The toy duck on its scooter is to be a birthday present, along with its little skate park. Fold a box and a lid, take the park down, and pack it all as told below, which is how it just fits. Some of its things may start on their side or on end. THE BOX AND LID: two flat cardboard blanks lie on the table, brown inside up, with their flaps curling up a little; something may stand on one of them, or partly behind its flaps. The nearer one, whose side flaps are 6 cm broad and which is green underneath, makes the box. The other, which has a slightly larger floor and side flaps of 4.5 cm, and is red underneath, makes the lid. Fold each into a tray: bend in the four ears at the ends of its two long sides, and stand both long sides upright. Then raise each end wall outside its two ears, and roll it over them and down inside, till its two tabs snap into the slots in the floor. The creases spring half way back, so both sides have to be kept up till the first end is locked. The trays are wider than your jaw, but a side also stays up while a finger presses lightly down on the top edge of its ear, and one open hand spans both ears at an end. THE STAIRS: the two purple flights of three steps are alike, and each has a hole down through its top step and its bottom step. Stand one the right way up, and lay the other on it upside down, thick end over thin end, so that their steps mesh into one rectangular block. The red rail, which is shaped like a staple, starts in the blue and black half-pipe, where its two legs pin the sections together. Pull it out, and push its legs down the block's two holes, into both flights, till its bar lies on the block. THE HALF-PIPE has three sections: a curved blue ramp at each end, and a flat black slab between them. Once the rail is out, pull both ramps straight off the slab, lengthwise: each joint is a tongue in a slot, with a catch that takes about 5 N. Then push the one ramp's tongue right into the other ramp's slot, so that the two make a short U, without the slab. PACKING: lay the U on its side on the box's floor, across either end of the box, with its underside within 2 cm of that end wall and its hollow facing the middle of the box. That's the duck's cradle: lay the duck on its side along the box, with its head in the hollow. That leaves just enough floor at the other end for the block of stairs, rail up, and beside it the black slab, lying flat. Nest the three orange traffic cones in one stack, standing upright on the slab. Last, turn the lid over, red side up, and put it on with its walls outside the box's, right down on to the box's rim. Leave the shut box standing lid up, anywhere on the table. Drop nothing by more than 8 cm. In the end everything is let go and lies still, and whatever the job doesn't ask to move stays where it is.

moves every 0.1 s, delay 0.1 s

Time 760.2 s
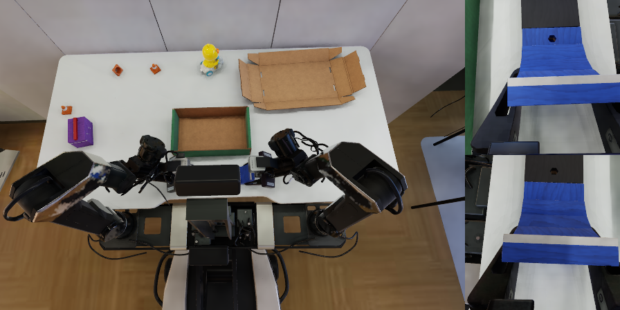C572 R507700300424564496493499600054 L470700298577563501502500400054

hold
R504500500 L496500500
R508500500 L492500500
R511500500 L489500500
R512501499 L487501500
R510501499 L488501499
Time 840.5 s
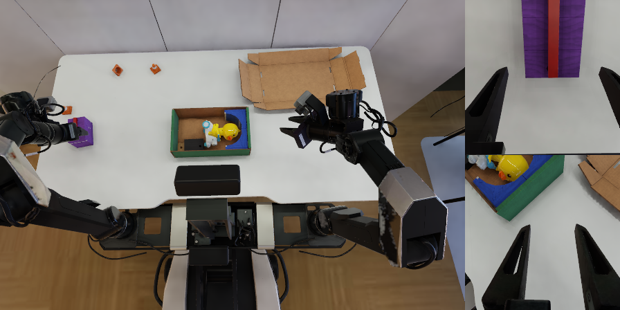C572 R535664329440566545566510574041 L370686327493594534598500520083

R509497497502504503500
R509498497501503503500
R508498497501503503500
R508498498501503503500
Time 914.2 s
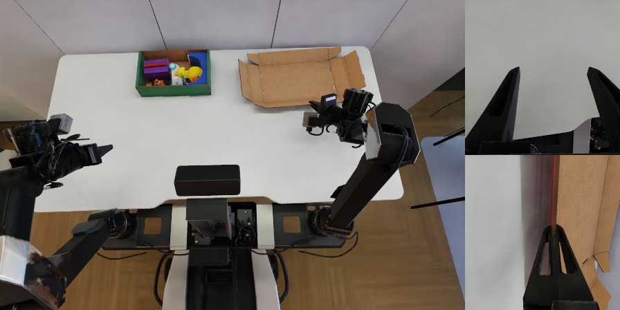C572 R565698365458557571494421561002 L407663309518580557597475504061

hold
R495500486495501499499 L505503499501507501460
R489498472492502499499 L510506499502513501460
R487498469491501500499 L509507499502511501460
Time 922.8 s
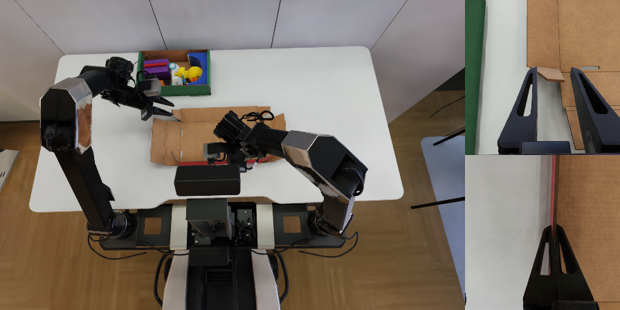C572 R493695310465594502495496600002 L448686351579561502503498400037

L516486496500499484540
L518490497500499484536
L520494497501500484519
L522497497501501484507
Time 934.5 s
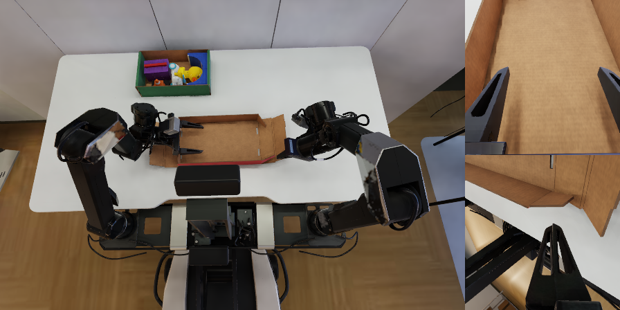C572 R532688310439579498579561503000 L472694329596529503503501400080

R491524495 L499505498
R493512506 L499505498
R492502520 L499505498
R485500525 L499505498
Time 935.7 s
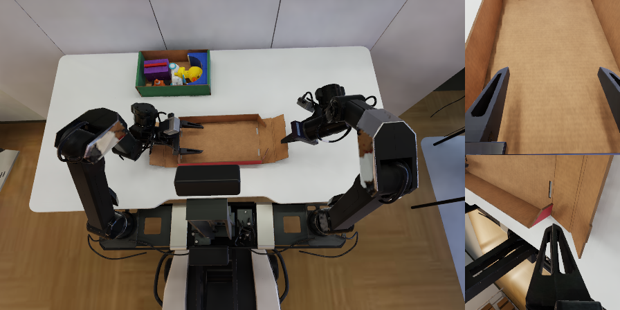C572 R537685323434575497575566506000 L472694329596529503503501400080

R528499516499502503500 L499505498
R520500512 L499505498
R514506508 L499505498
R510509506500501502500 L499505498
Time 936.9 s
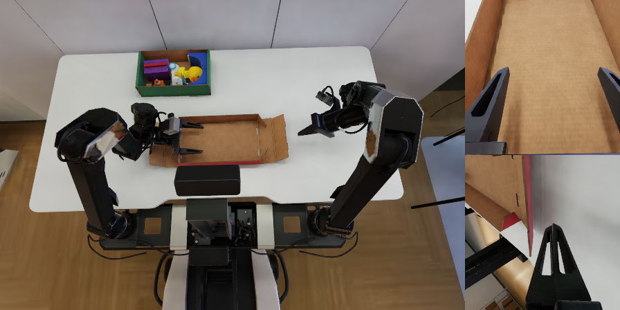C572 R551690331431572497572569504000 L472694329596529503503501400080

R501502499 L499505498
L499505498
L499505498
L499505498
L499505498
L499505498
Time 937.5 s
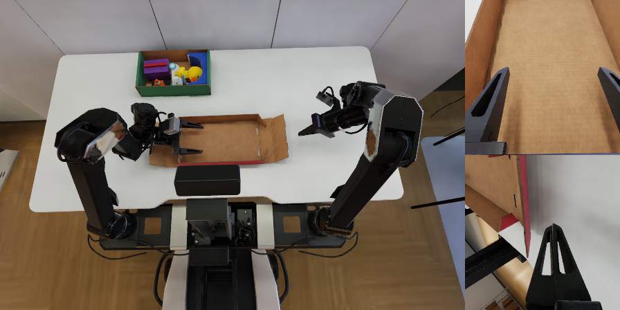C572 R551691331431572497572570504000 L472694329596529503503501400080

L499505498
L499505498
R490504500 L499505498
R481509500 L499505498
R477510498 L499505498
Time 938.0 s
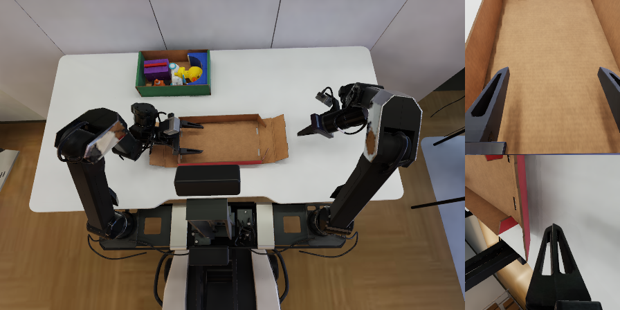C572 R549692332430572498572570503000 L472694329596529503503501400080

R479508497 L499505498
R485505498 L499505498
R490503498 L499505498
R490496499 L499505498
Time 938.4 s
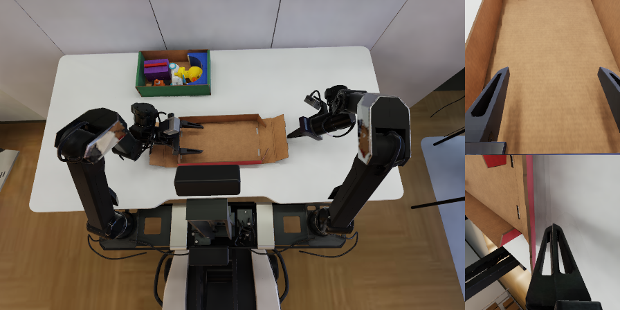C572 R543696331430572497572570503000 L472694329596529503503501400080

R488490499500500501500 L499505498
R486482499501499504514 L499505498
R486478500501499506514 L499505498
R482484501501500506524 L499505498
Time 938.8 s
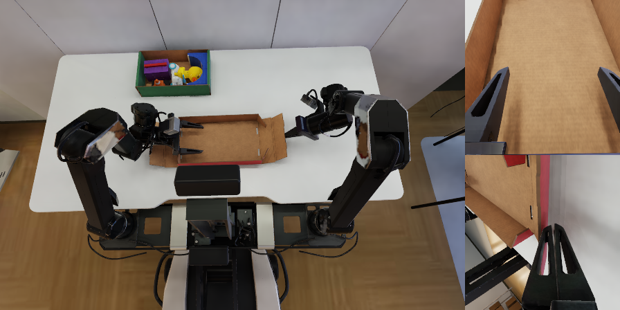C572 R539692330428569497569572503008 L472694329596529503503501400080

R480491501501500506515 L499505498
R478499500501499507522 L499505498
R478505498500499507516 L499505498
R475507497500499505515 L499505498
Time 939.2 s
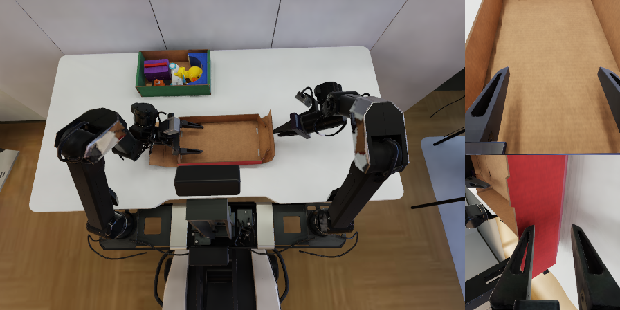C572 R531689331422562498562578503037 L472694329596529503503501400080

R473507497500499503508 L499505498
R471504497501498498495 L499505498
R472502497500498494492 L499505498
R481499497501498493493 L499505498
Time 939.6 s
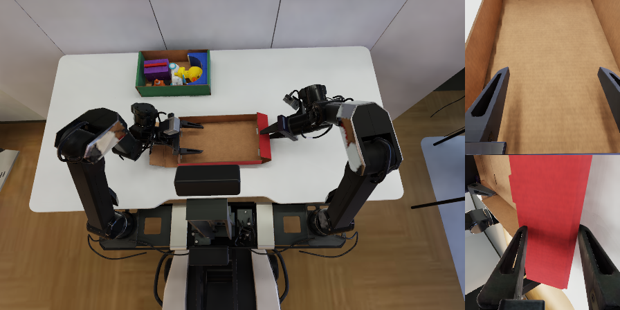C572 R522692331421562498562579501043 L472694329596529503503501400080

R489498497501497493500 L499505498
R493497499501498489500 L499505498
R493498500501499484500 L499505498
R494498500501499483500 L499505498
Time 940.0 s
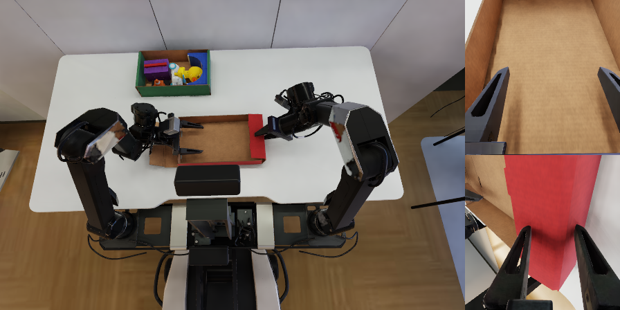C572 R519692330432573498573569502039 L472694329596529503503501400080

R494498500501498483500 L499505498
R495498500501499482500 L499505498
R494499500501499482500 L499505498
R494500500501499482500 L499505498
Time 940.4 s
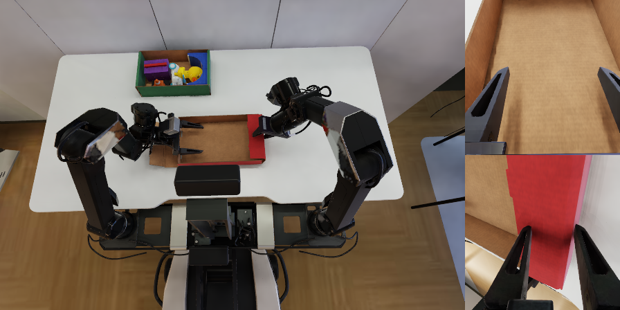C572 R518692330452588499588548504038 L472694329596529503503501400080

R495501501500499482500 L499505498
R495501500500498482500 L499505498
R495502501500499482500 L499505498
R495504500500499483495 L499505498
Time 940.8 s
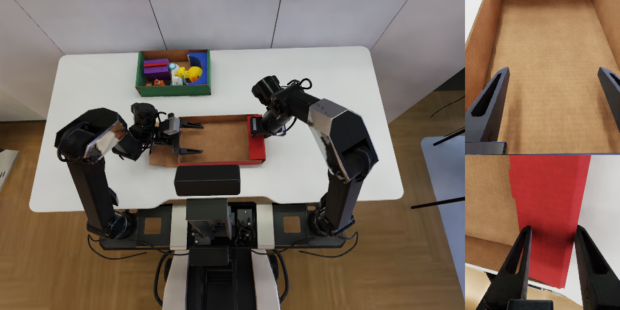C572 R518693330477597500597523504038 L472694329596529503503501400080

R496507500500499483495 L499505498
R498510500500499488490 L499505498
R499512500500499494492 L499505498
R502511500500500497495 L499505498
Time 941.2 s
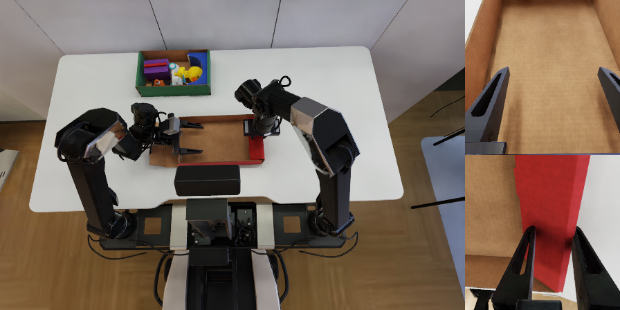C572 R518695330496600501600504505030 L472694329596529503503501400080

R503510500500500497500 L499505498
R503510499500500497500 L499505498
R504509499499500496500 L499505498
R504505498499500497473 L499505498
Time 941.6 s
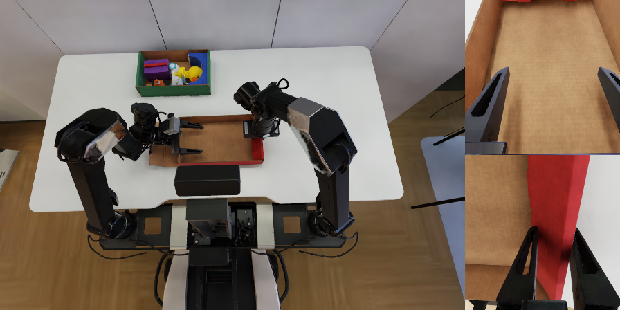C572 R518698330498600501600502505027 L472694329596529503503501400080

R503503499500500498473 L499505498
R502500499500500500487 L499505499
R500500499500499500493 L500504499
R500500499500500500493 L500504499
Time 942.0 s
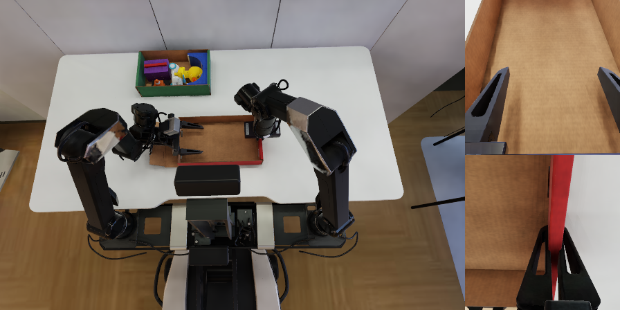C572 R520699330501600501600499505008 L472694328596529503503501400080

R500500499500500500493 L499504499
R500499499 L499504499
R500498499 L499504499
L499504499
L499504499
L499504499
L499504499
L499504499
L499504499
L499504499
L499504499
L498498499
L496492499
L491481500
L486471502
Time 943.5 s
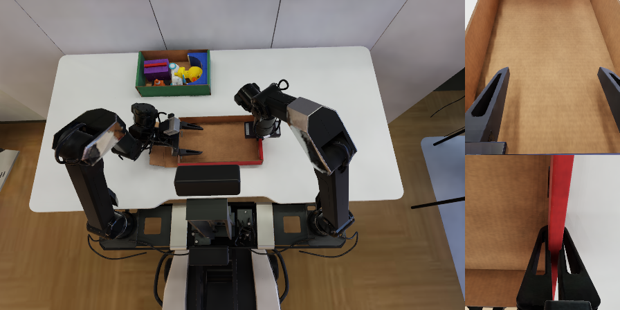C572 R520699330501600501600499505008 L471694327595532502503497400080

L483463504499497500500
L483459506497494500500
L482466506494492501500
L480476506491490502500
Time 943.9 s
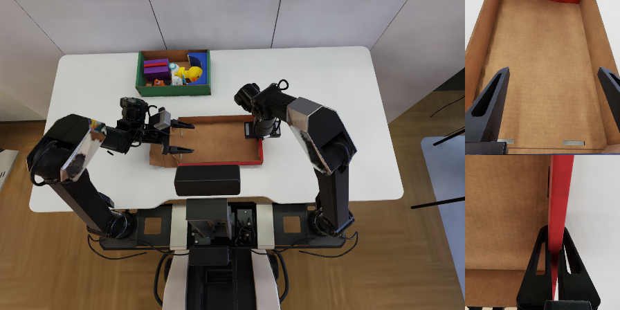C572 R520699330501600501600499505008 L465686326594535502508485401080

L478483506489489503500
L478486506489489503500
L478487506489489504500
L478489505489490504500
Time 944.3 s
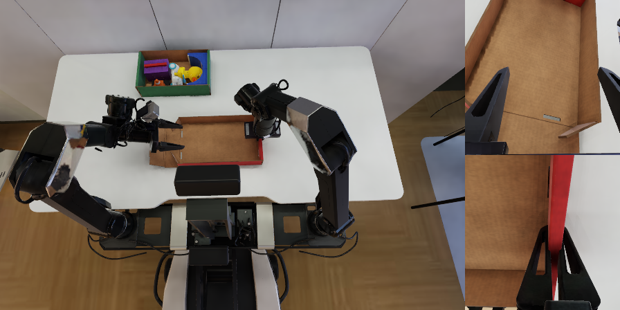C572 R520699330501600501600499505008 L457682326591540507522465409080

L477489506489490504500
L477491506489489504500
L477492506489489504460
L477493505488489504460
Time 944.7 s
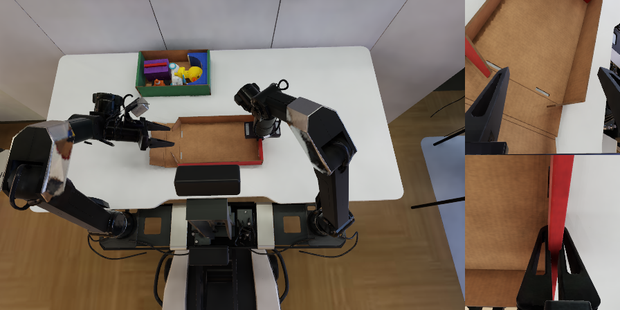C572 R520699330501600501600499505008 L449682326587548509536448423073

L477494506488489504460
L477496506488489504460
L477499506488489504466
L477501506487489505483
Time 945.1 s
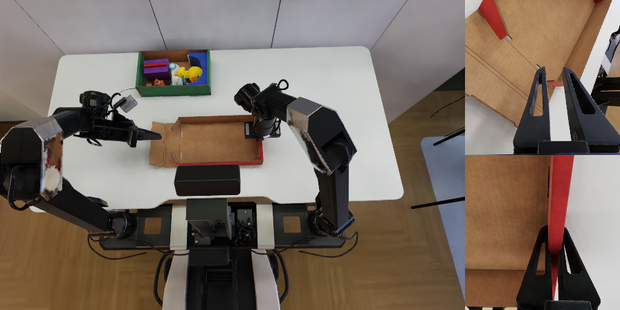C572 R520699330501600501600499505008 L440681325583555510549436441008

L478504506487489505500
L479505506487489504500
L479508506487490504500
L480510506487490505500
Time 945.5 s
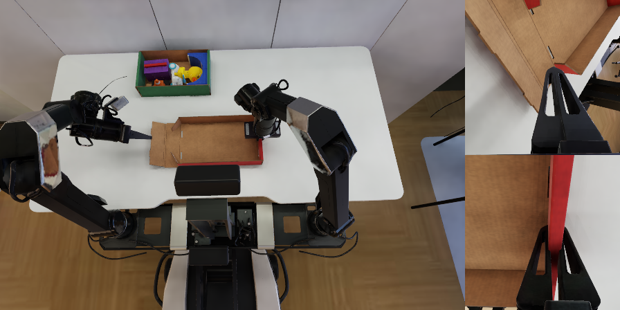C572 R520699330501600501600499505008 L432684325578561508560428465000

L482510505488490505500
L485508505490492504500
L487506505493493503500
L491503506497496501500
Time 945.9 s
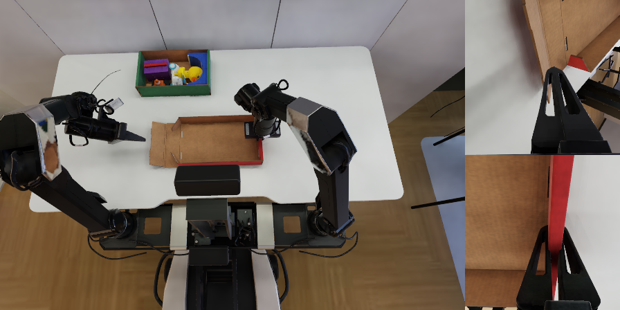C572 R520699330501600501600499505008 L426688325574567504567427487000

L493502505498497501500
L492503505498496502500
L491503505497496502500
L491503505497496502500
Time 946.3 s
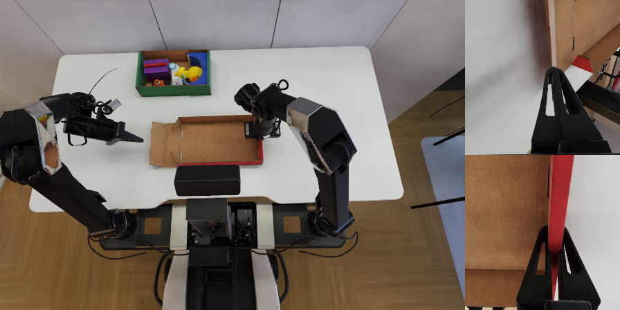C572 R520699330501600501600499505008 L424690325573568502568427495000

L492503505497495502500
L493502505498496502500
L495500505
L496499505
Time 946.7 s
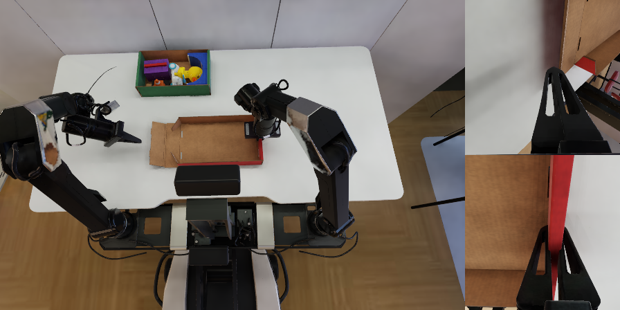C572 R520699330501600501600499505008 L422692325572569501569428504000

L497498505503499501500
L497498504503499501500
L498498504503500501500
L498498505503500501500
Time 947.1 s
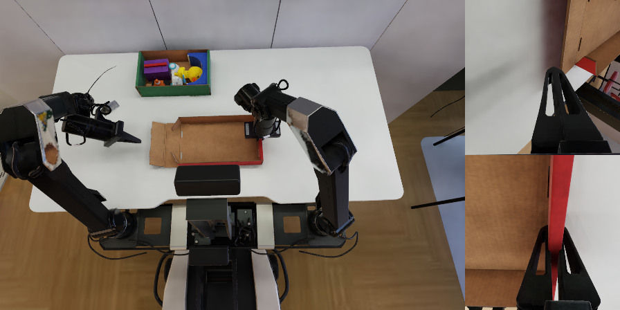C572 R520699330501600501600499505008 L422692325572570501570428504000

L498498504
L498499502
hold
hold
